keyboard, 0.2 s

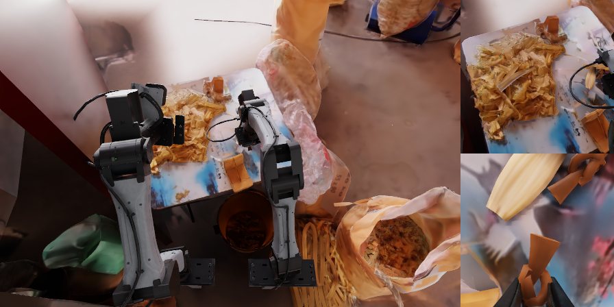R 67 916 542, -2 100 10, 97 0 25, 18. L -174 575 409, 8 63 77, 99 1 -11, 98. Camera 974, 0 88 48, 100 0 0

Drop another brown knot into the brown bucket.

R> d2 r17 w6 i2 x4
